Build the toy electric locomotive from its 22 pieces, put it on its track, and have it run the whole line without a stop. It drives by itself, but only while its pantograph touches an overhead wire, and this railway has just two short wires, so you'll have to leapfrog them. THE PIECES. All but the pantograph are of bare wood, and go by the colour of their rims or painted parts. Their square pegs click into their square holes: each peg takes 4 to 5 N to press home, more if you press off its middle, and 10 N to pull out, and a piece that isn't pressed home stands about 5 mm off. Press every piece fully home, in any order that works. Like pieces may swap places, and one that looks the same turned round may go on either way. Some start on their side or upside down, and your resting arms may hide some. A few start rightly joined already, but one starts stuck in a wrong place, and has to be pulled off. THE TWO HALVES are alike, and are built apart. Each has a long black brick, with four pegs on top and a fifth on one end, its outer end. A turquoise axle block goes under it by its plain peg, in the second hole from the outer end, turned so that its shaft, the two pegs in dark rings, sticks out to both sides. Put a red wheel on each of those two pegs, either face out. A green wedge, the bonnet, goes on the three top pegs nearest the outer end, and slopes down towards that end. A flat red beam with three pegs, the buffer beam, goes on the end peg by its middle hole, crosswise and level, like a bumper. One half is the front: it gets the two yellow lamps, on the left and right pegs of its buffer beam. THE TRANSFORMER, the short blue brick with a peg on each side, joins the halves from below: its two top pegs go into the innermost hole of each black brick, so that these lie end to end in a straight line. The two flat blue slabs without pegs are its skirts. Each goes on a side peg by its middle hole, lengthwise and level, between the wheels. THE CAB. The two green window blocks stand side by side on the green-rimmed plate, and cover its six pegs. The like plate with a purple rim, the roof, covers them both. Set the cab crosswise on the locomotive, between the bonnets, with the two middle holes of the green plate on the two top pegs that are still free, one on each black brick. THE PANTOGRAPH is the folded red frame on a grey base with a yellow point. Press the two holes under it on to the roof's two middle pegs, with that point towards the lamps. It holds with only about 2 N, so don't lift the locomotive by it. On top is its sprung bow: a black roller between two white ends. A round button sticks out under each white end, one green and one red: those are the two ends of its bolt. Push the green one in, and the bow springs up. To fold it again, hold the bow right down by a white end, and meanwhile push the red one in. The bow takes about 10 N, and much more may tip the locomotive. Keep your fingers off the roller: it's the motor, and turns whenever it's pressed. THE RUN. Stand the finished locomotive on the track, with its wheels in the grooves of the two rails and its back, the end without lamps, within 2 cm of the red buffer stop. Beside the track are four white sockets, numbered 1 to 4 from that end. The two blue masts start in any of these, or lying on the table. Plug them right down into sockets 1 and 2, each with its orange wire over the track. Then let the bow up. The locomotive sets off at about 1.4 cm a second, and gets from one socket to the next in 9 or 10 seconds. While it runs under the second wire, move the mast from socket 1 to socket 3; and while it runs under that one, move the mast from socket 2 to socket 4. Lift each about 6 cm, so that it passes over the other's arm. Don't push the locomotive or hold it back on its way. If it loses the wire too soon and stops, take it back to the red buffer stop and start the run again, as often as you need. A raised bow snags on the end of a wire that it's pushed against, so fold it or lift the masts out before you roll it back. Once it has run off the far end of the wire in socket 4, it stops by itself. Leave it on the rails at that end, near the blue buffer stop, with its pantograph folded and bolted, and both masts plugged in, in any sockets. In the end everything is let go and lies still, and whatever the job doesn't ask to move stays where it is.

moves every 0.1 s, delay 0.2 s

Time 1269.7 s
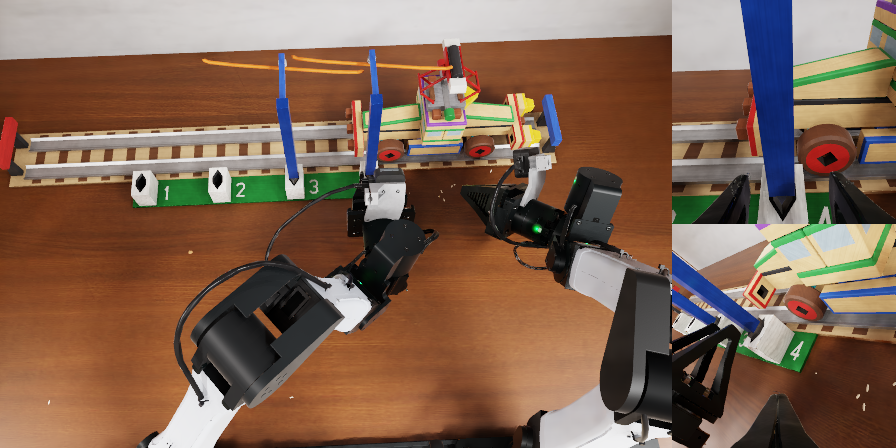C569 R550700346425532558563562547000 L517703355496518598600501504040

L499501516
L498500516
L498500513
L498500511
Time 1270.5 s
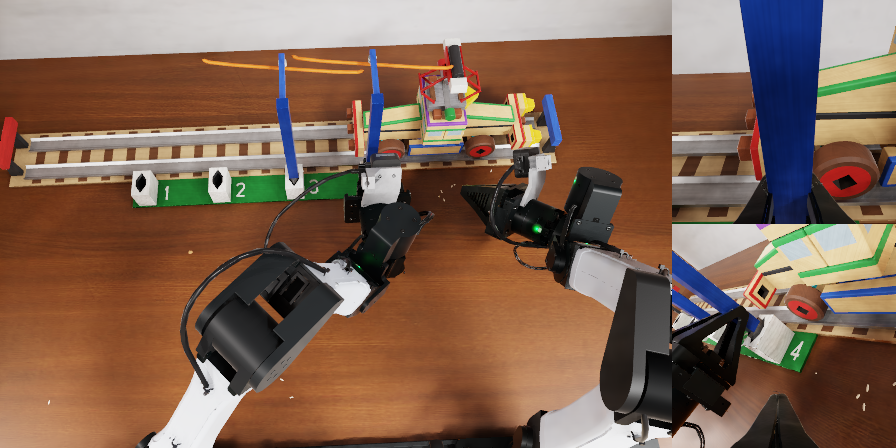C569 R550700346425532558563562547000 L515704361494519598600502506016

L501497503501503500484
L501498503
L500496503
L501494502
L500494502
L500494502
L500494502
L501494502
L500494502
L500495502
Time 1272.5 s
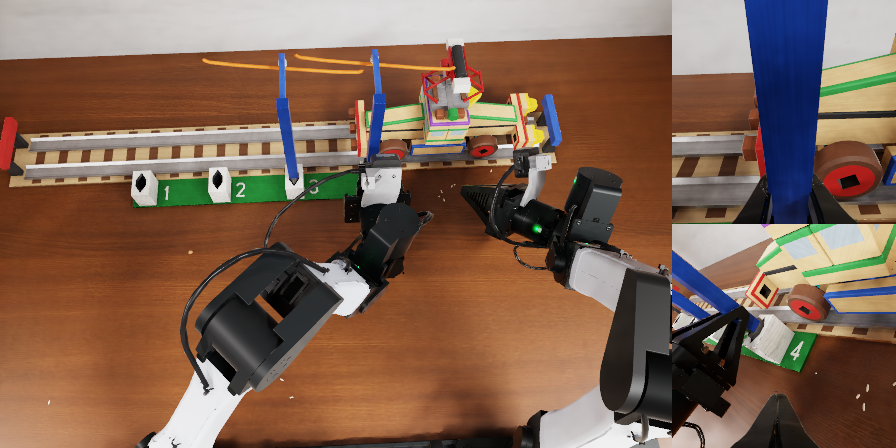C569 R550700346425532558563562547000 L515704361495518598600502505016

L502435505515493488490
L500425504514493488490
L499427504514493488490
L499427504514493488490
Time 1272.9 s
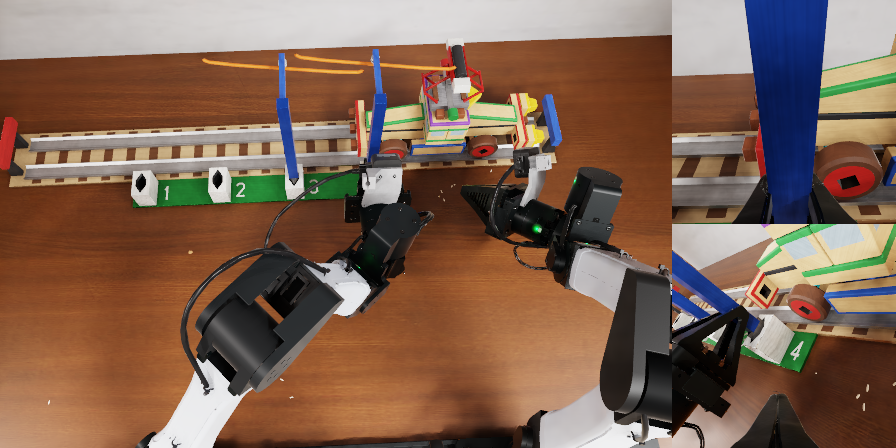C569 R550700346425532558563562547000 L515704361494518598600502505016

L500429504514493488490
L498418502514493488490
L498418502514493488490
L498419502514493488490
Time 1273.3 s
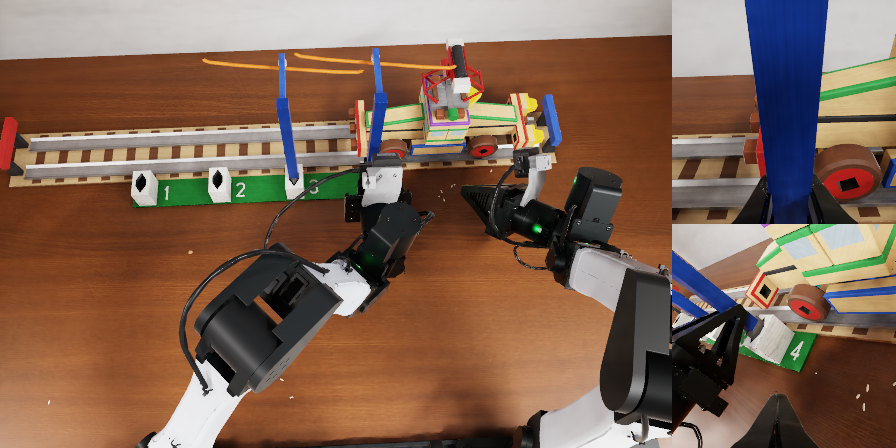C569 R550700346425532558563562547000 L515703361494518598600502505016

L498419502515493488490
L498419502515493488490
L498420502515493489490
L498420502515493488490
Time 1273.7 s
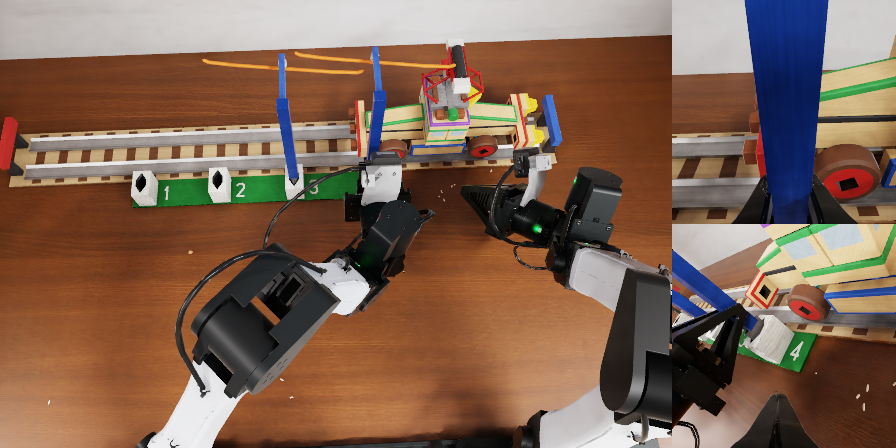C569 R550700346425532558563562547000 L515703361495520598600502505016

L498422502515493488490
L497428501512494490490
L496432499510495491490
L497434499508495492490
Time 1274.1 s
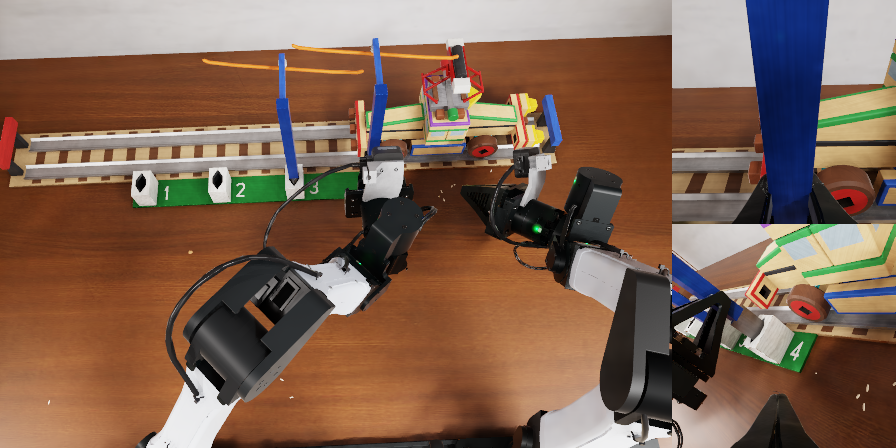C569 R550700346425532558563562547000 L515697361494517598600501506016

L496438499507495493490
L484444490507494495490
L473448482507493496490
L472453482507493496490
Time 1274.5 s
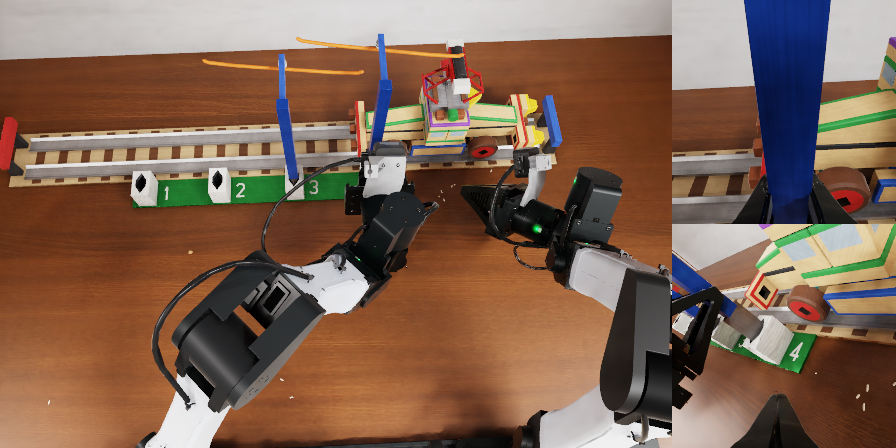C569 R550700346425532558563562547000 L515695360496520598600504503016

L467462484506493496490
L462467485506495496490
L459466487506495495490
L456461492508495493490
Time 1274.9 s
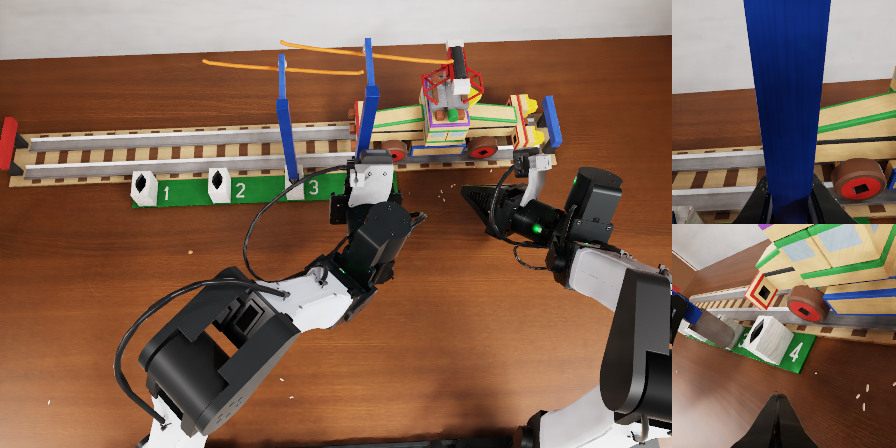C569 R550700346425532558563562547000 L508691353495521598600507504016

L457460494509496492490
L459463495509497493490
L458467497508498494490
L458470498508499494490
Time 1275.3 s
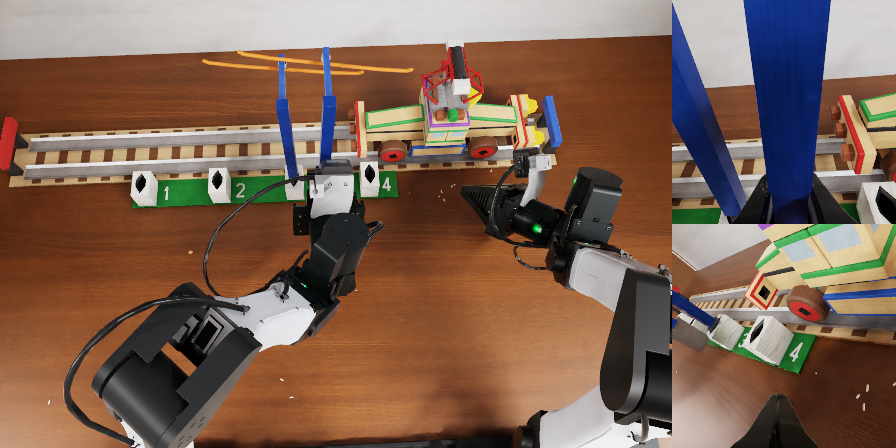C569 R550700346425532558563562547000 L494689349493521597600507506016

L461470499508499494490
L462469503509500495490
L462468506509501495490
L463469508509501495490
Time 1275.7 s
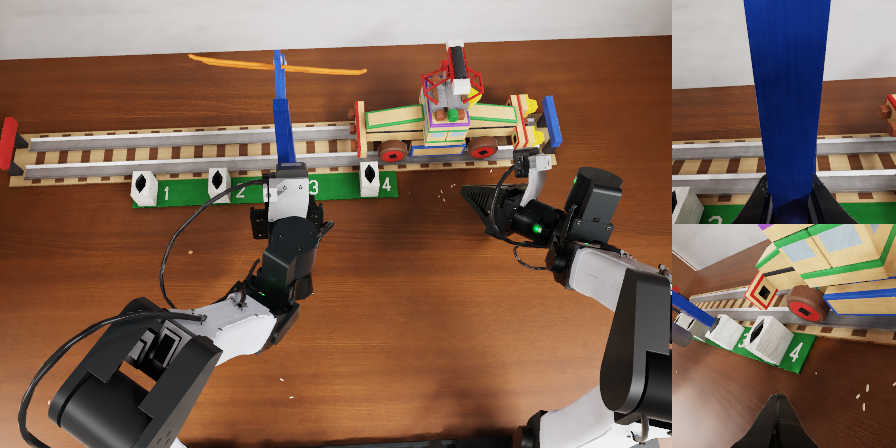C569 R550700346425532558563562547000 L480689348492521597600506507016

L465474511509501495490
L467478513509502496490
L468483515509502497490
L472481522511502497490
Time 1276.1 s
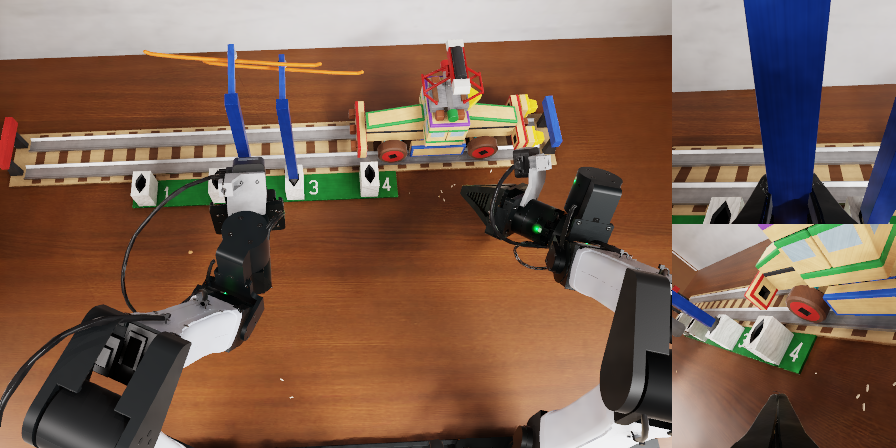C569 R550700346425532558563562547000 L466688351491520598600504508016

L476480529512502497490
L485481527511503498490
L490475525512502498490
L492470522513502498490
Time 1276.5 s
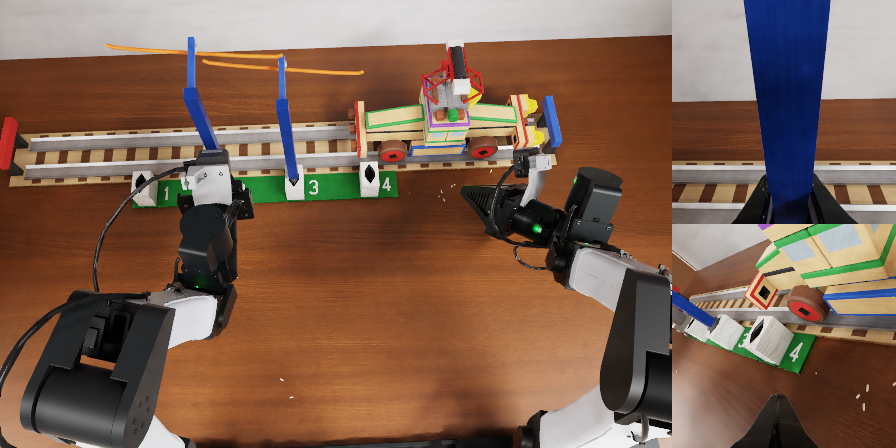C569 R550700346425532558563562547000 L454689355491516598600502508016

L492471519512501498490
L492474516510500498490
L495486509505499498490
L497494504503499499490
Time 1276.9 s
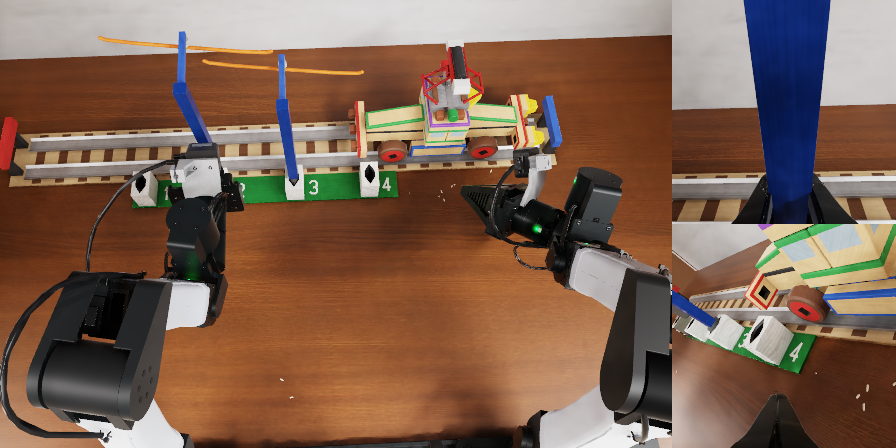C569 R550700346425532558563562547000 L451690359494513599600502506016

L497496502502499499490
L497499501501499499490
L496500500500498499490
L496502500500498499490
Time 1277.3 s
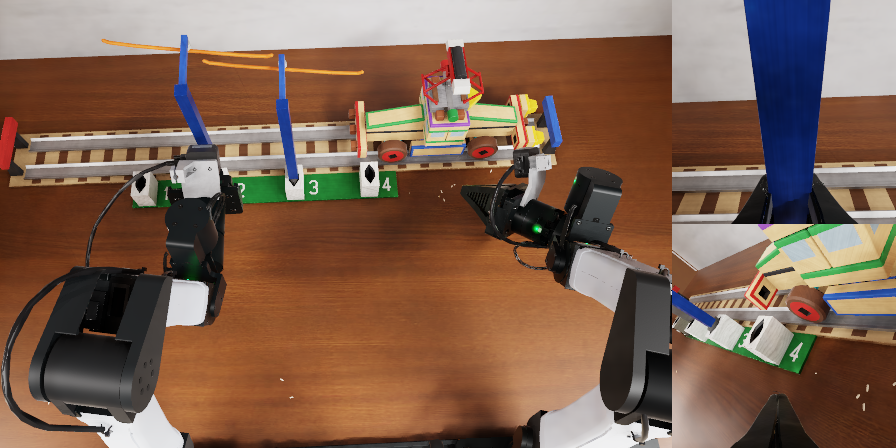C569 R550700346425532558563562547000 L451693359495515599600503505016

L496507498498498499490
L496507498
L496510497497498500490
L496513496496498500490
L496516496495498500490
L495518495495498500490
L496517494495500499490
L497515493495501498490
L498514493495501498490
L498513493496500498490
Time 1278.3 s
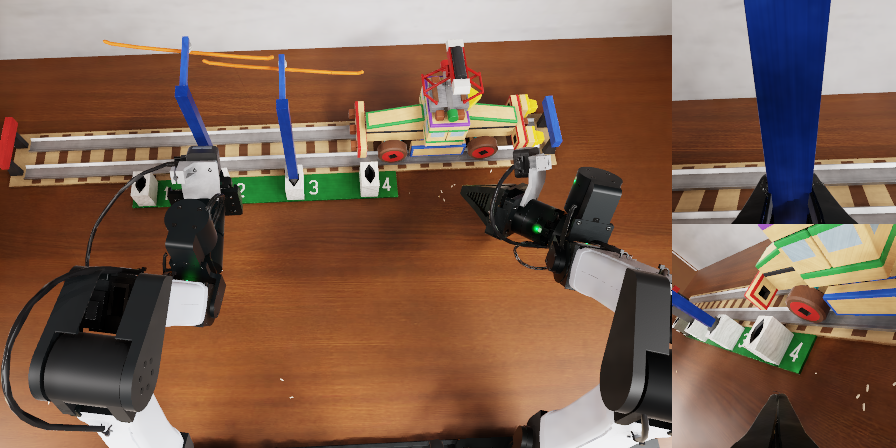C569 R550700346425532558563562547000 L451693359496516599600502504016

L498513493496499498490
L498513494496499499490
L498513494495499499490
L498513494496499499490
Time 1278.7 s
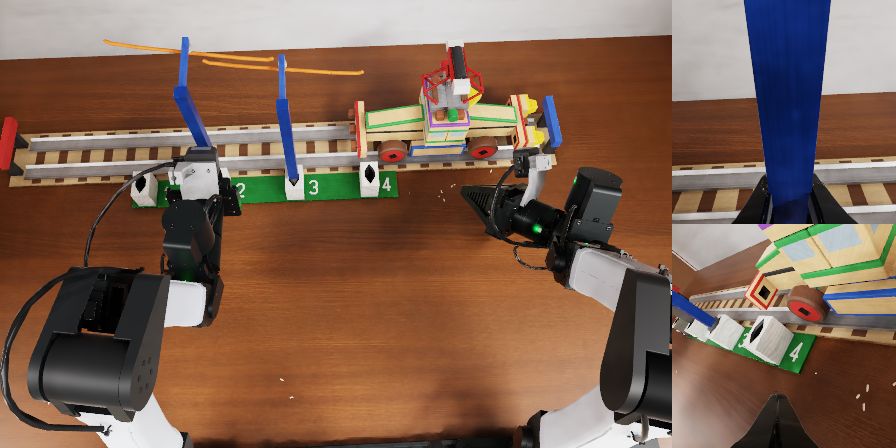C569 R550700346425532558563562547000 L451693359497515599600502503016

L498512494496499499490
L498513494495499499490
L498513494495499499490
L498512494496499499490
L498512494496499498490
L498513494495499499490
L498513494496499499490
L498512494496499499490
L498513494495499499490
L500497501499500501490
L502482507504500503490
L501497503501500503490
L500513499499500502490
L499517498498499501490
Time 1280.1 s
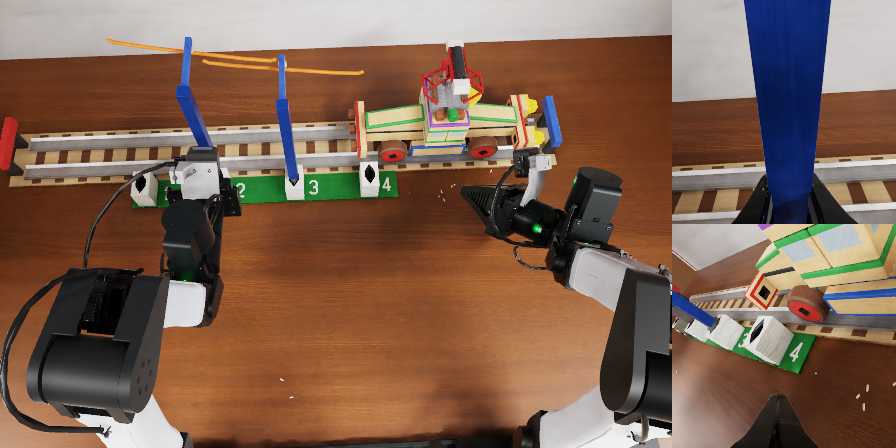C569 R550700346425532558563562547000 L451693359498516599600504502016

L499532494493499501490
L499544490488499501490
L499554487484499501490
L498561485481499501490
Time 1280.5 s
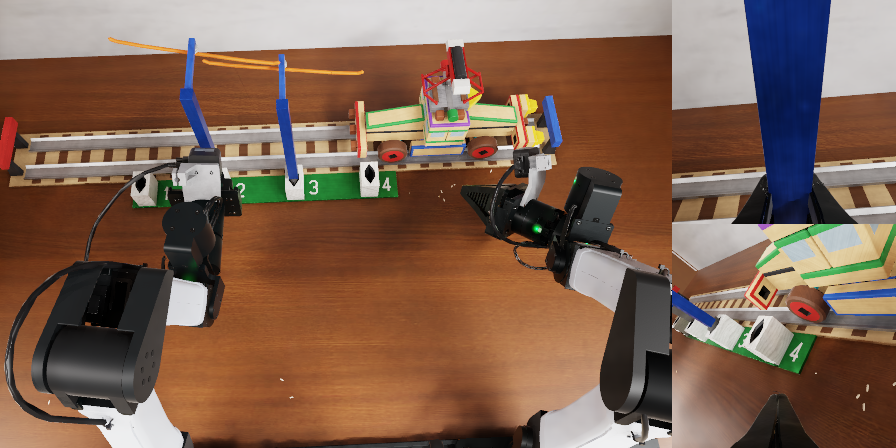C569 R550700346425532558563562547000 L451693359498513599600506501016

L498562484481499501490
L498568484480499500490
L498572483479499499490
L499572483479499499490
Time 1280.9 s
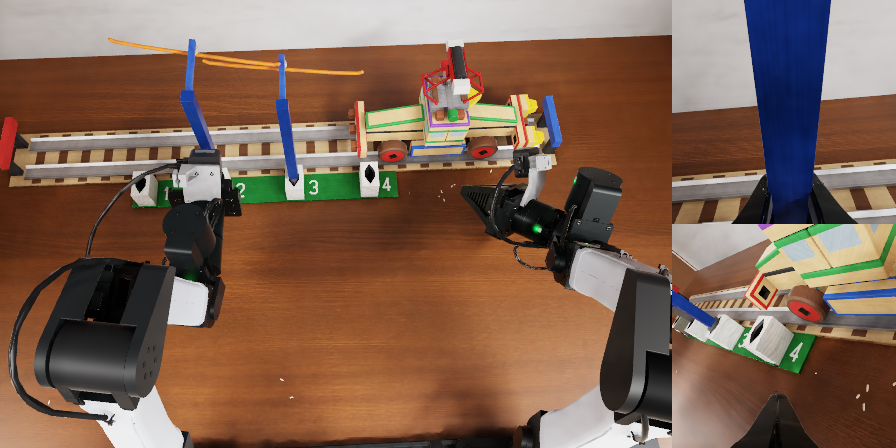C569 R550700346425532558563562547000 L451693359498511599600506501016

L499573483478499498490
L499572483478499498490
L499572482477499498490
L499572482477499498490
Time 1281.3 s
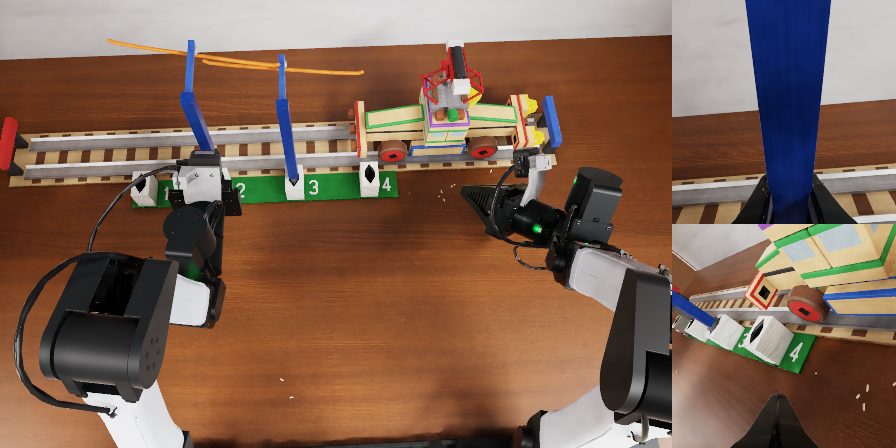C569 R550700346425532558563562547000 L451693359498509600600506502016

L499572482477499498490
L499572482476499498490
L499572482476499498490
L499571482477499498490
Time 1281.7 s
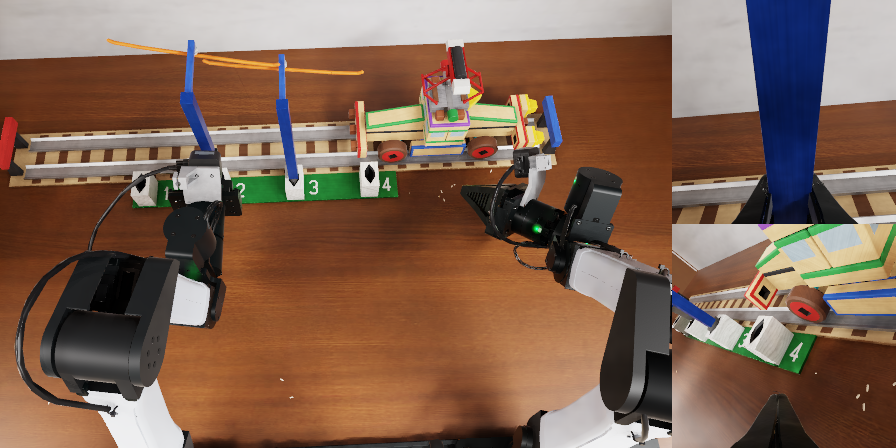C569 R550700346425532558563562547000 L451693359498508600600506502016

L499571482477499498490
L499572482476499498490
L499572482476499498490
L499571482477499498490
L499571482477499498490
L499572482476499498490
L500500500500500500490
hold
L500508499
L500509499497500499490
L500509499497500499490
L500509499497500499490
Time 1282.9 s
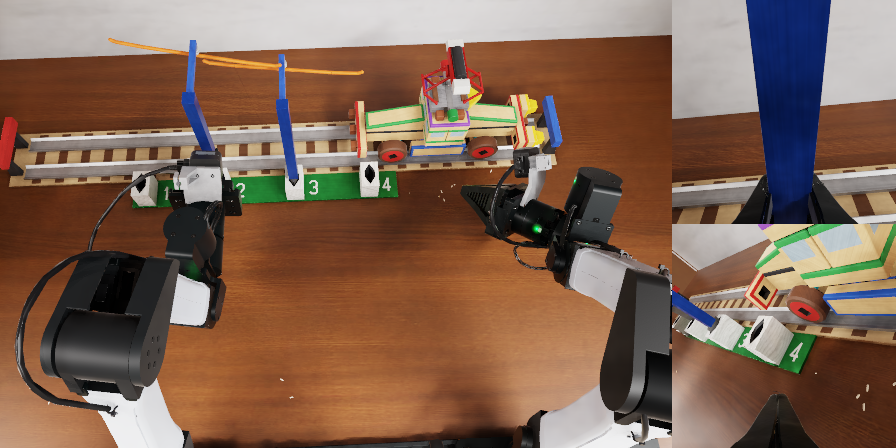C569 R550700346425532558563562547000 L451693359498508600600507501016

L500504497497499497490
L500498495497499496490
L499499494495498494490
L499500492494498493490
L498501490493497492490
L498502489493497491490
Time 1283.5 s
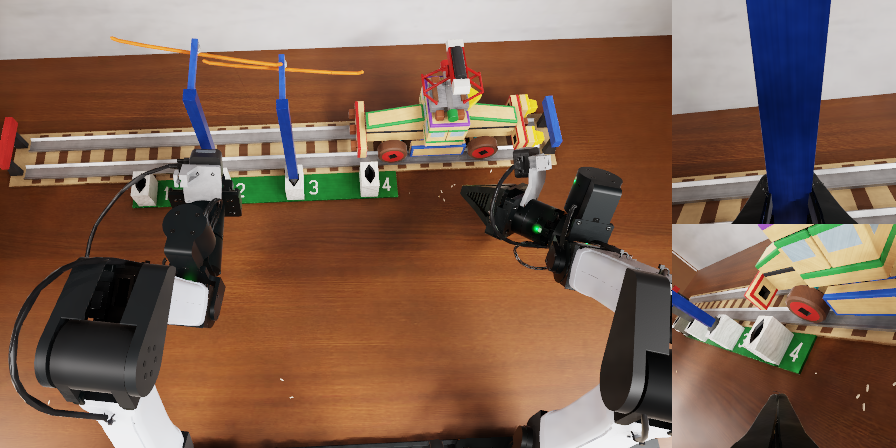C569 R550700346425532558563562547000 L451693359498512599600507501016

L499500492496497492490
L499496495499498494490
L499495499500498495490
L498494502501498496490
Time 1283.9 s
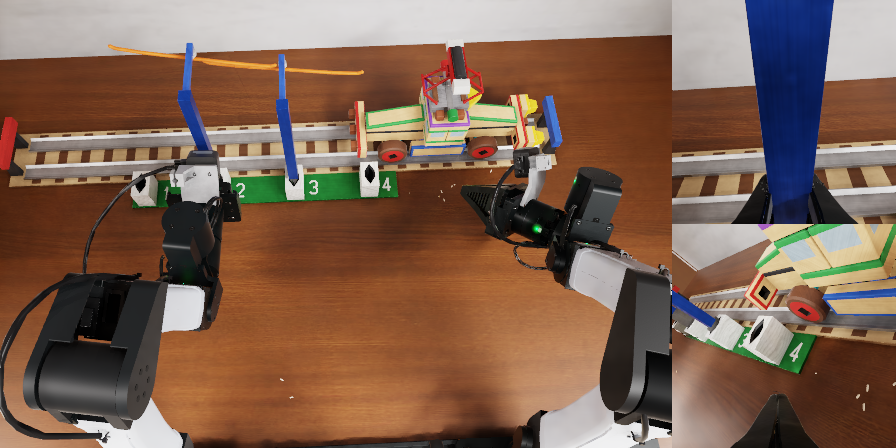C569 R550700346425532558563562547000 L451695357497520598600503502016

L498508498498498497490
L498523493496498497490
L498526492495498497490
L498537489491499498490
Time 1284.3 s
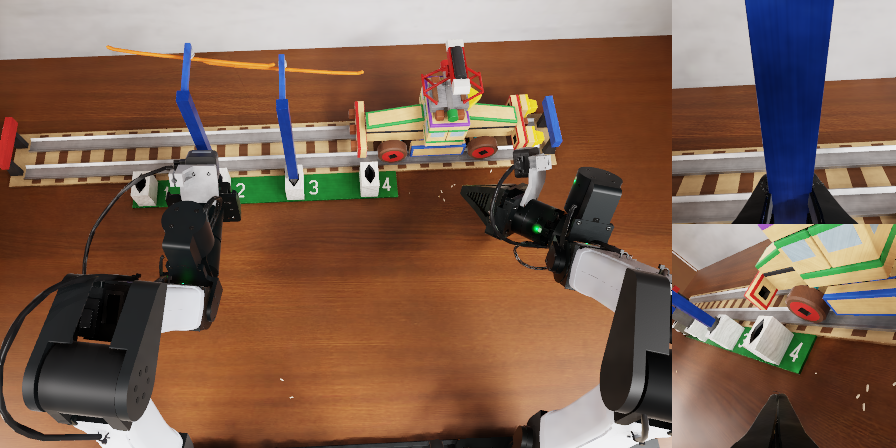C569 R550700346425532558563562547000 L450695357497520598600503502016

L498542486488499498490
L498547484486499499490
L498548482485499499490
L498549481485499499490
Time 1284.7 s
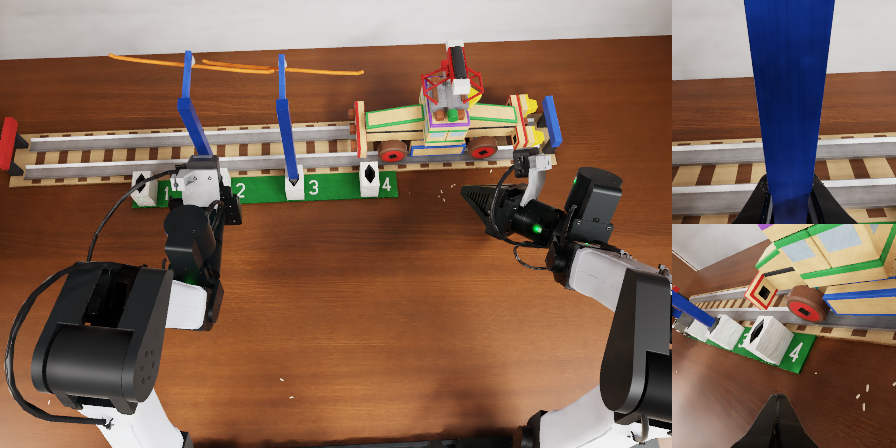C569 R550700346425532558563562547000 L450699357497521598600502503016

L498553480484499500490
L498551480484499500490
L499551482484499499490
L499554482484499498490
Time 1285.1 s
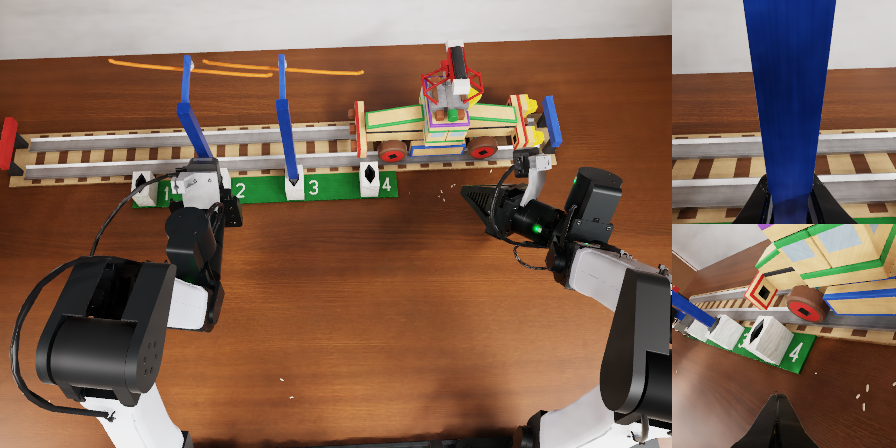C569 R550700346425532558563562547000 L450701357497521598600501503016

L499557482484498497490
L499560483483498497490
L499562484483498496490
L499555482484499501490
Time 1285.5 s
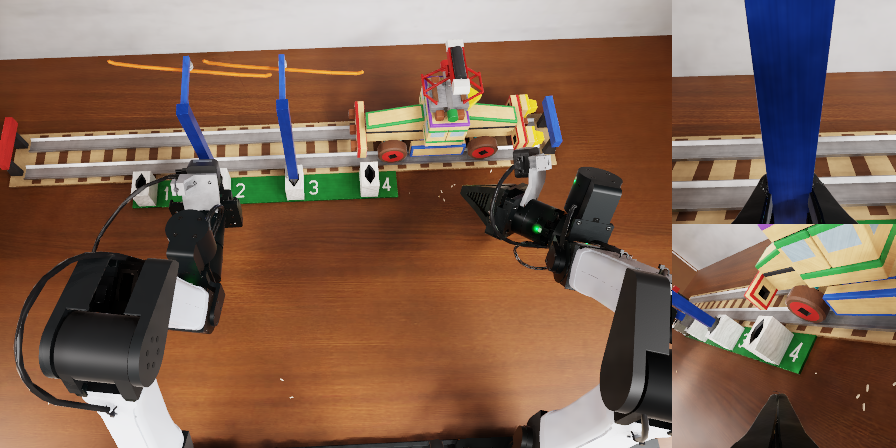C569 R550700346425532558563562547000 L450702357497520598600500503016

L499550482485501505490
L499549482485500503490
L499549482484500501490
L499549482484499500490
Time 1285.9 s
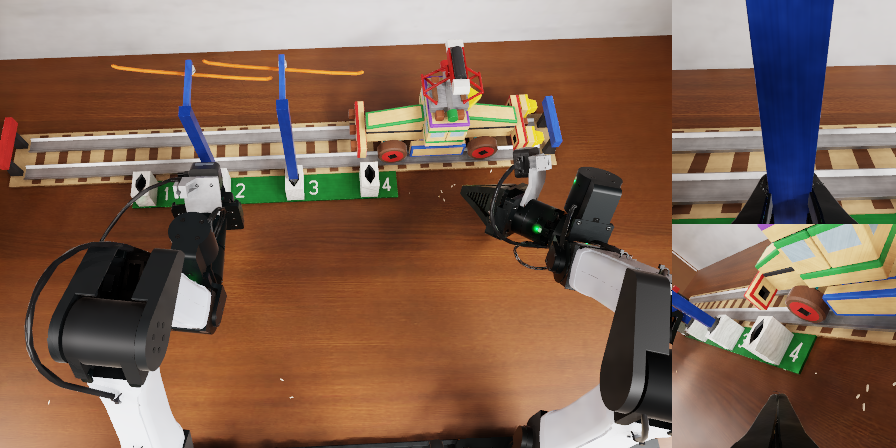C569 R550700346425532558563562547000 L450704357497520598600500503016

L499549482484499500490
L499549482484499500490
L499549482483499500490
L499549482483499500490
L499549482484499500490
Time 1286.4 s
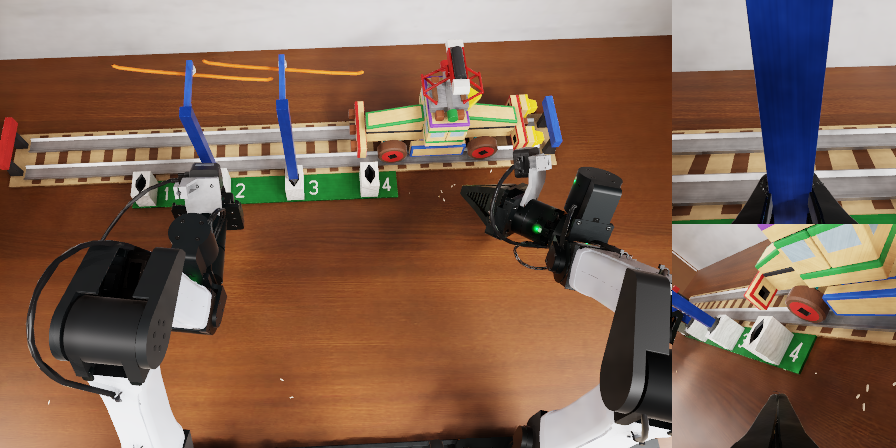C569 R550700346425532558563562547000 L450704357497519598600501503016

L499549482484499500490
L499549482483499500490
L499549482483499500490
L499549482483499500490
L498549482483499500490
L499549482483499500490
L499549482483499500490
L500500500500500500490
hold
L500504499
L500504499
L500504499
L500504499
L500504499
L500504499
L500504499
L500504499498500500525
L500504499498500500525
L500502500500500500518
L499497501
L499494488
L500493475
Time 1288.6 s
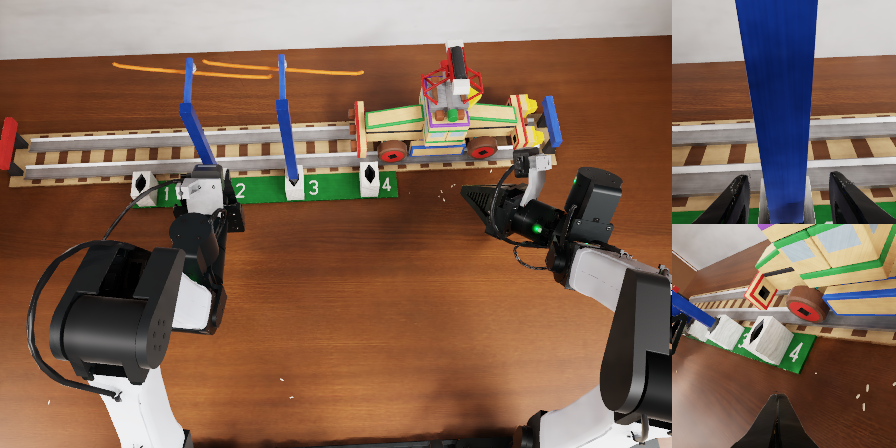C569 R550700346425532558563562547000 L451706357498522598600501502040

L506490465
L512480465504498498500
L511479477505497498500
L516483495505496498500
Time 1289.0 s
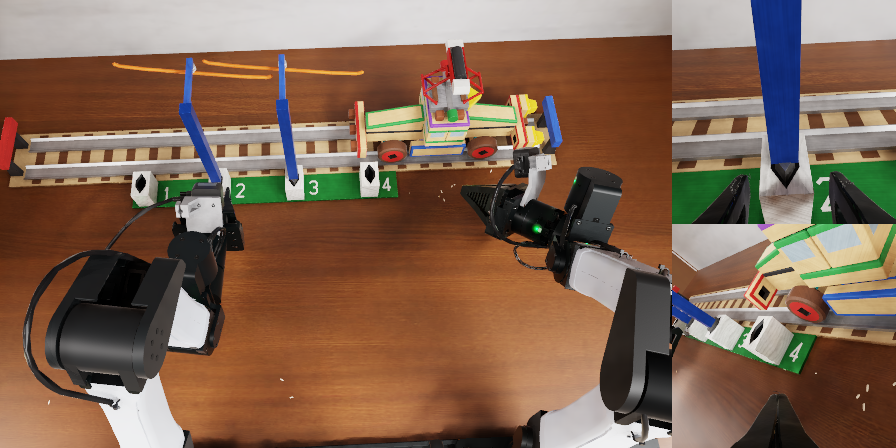C569 R550700346425532558563562547000 L452707348500525597600502500040

L523487509505495497500
L533488517504495497500
L522488517505494497500
L521491511504493496500
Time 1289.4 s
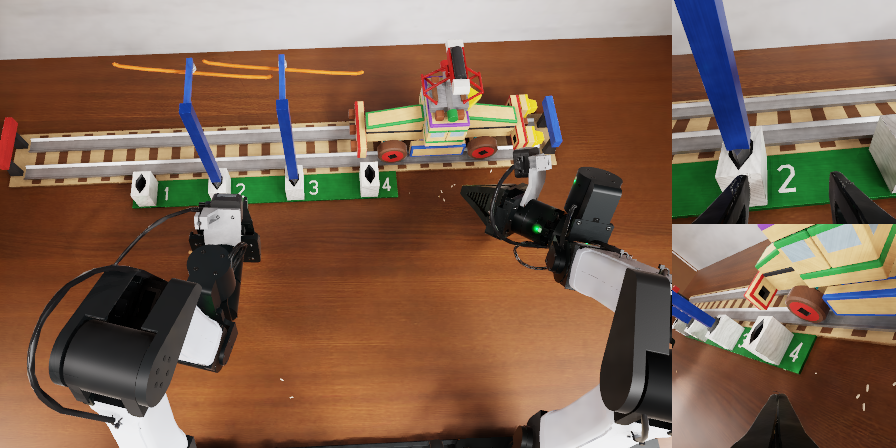C569 R550700346425532558563562547000 L461705345502524597600503497040

L526493506503493496500
L533492506503494496500
L534491509504493496500
L533492512504492496500
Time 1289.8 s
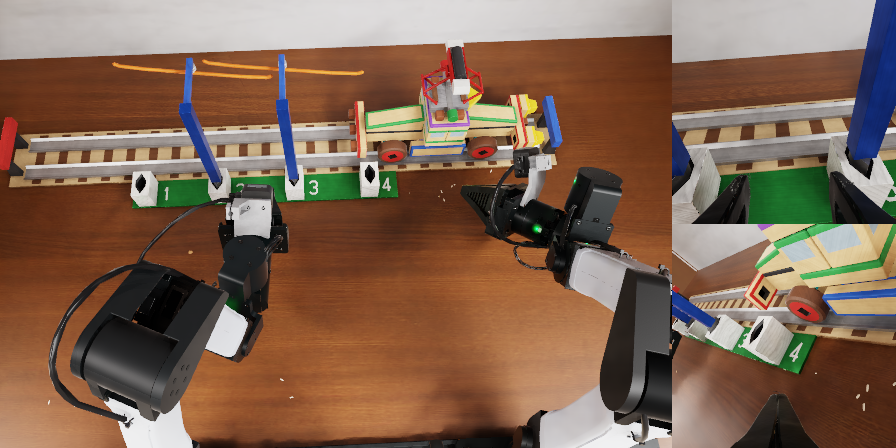C569 R550700346425532558563562547000 L472703347502523597600503497040

L527493512504493496500
L512495520504493497500
L499498526503494497500
L496500527502495497500
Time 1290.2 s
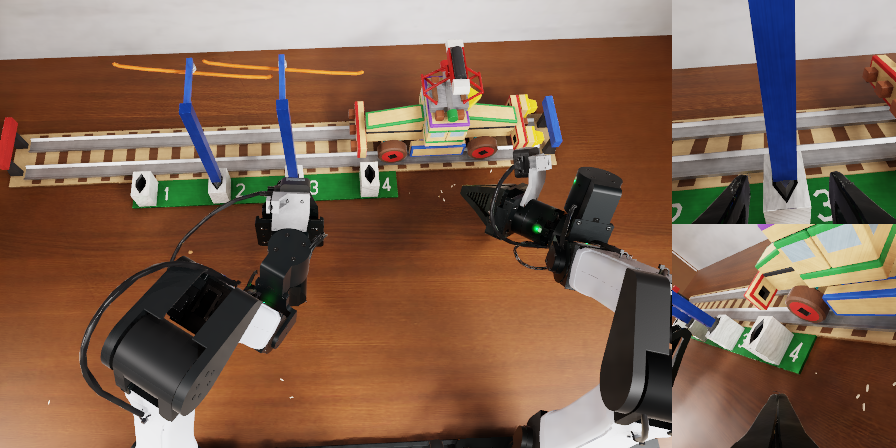C569 R550700346425532558563562547000 L484702350502521598600503498040

L493500524502496498500
L495499521502497498500
L498498515502498498500
L499497512502498498500
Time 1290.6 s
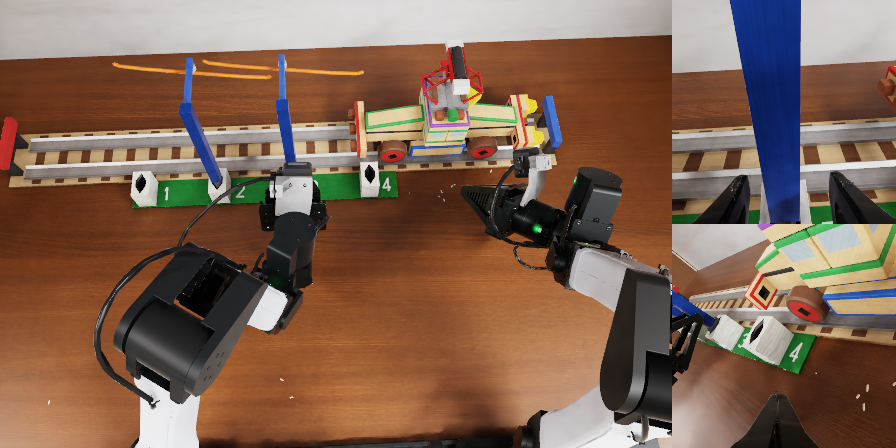C569 R550700346425532558563562547000 L483703357498521598600503501040

L499497510502498498500
L498498508502498498460
L497497505502498498460
L500496504503499497484
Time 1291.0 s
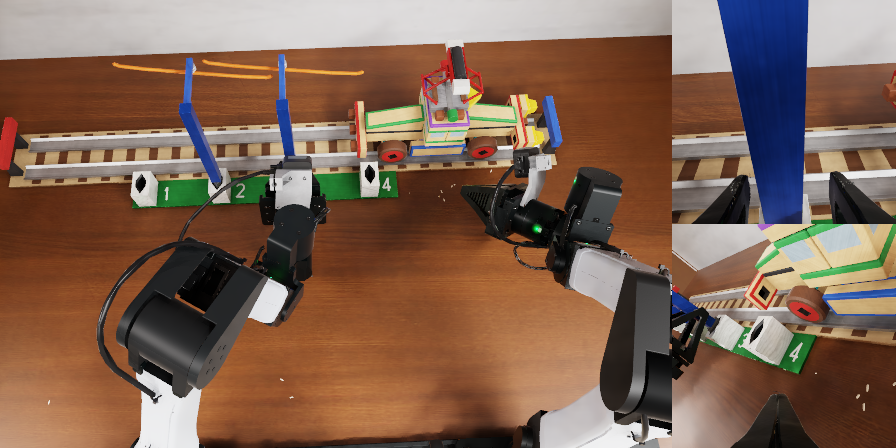C569 R550700346425532558563562547000 L483703359498520598600502502028

L500495503503499498484
L500489504504499497484
L500483505506498496490
L500483505506498496490
L500483505506498496490
L500483505506498496490
L500483505506498496490
L501484505506498496490
L501484505506499496490
L501485505505499497490
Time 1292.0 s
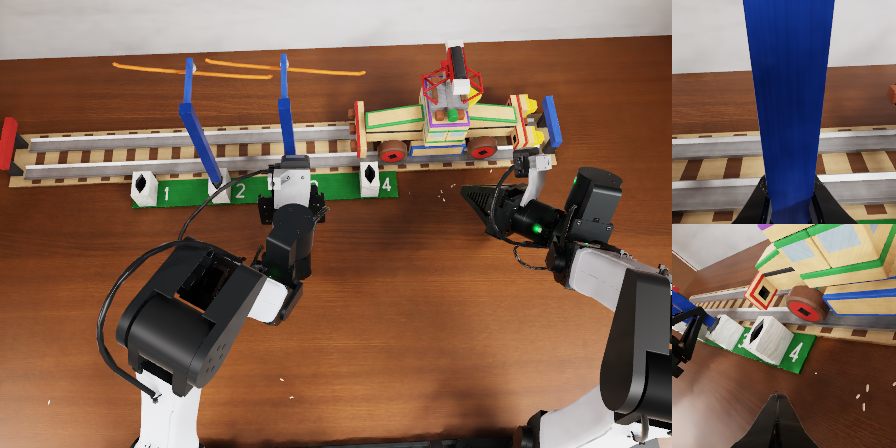C569 R550700346425532558563562547000 L483703359497520598600502502016

L501485505505499497490
L501484505505499497490
L501485505505499497490
L501485505505499497490
L501485505505499497490
L501485505505499497490
L501485505505499497490
L501485505505499497490
L502464506510499494490
L503443507515499492490
L502432505514499492490
L501422503514499492490
L501424503514499492490
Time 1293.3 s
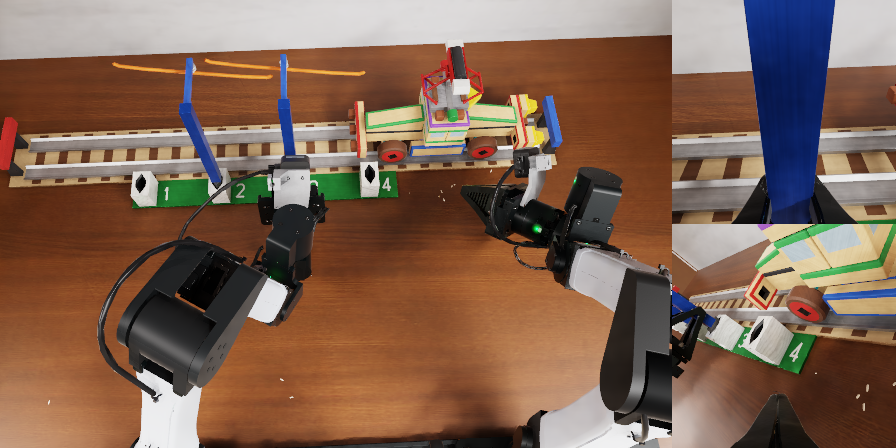C569 R550700346425532558563562547000 L483703359497520598600501502016

L500435501512499493490
L499445498508500495490
L499452498505500496490
L500464499502500498490
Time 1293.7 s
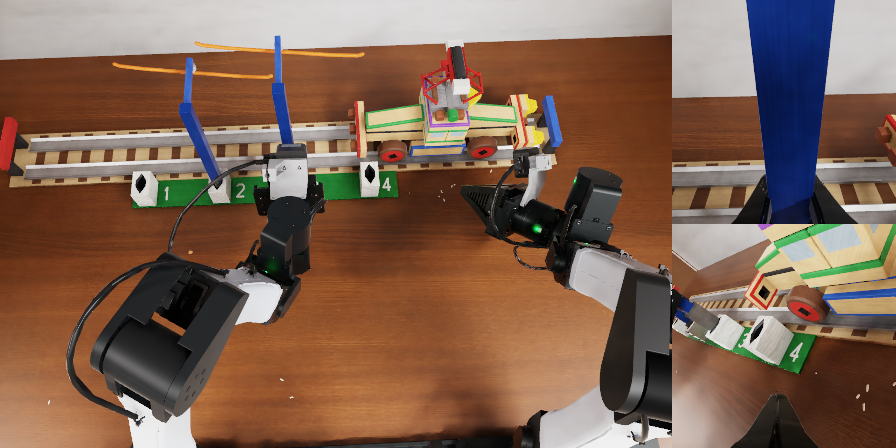C569 R550700346425532558563562547000 L483691359498515599600499503016

L490479491500500499490
L481486483498500500490
L478486481
L470488482500499500490
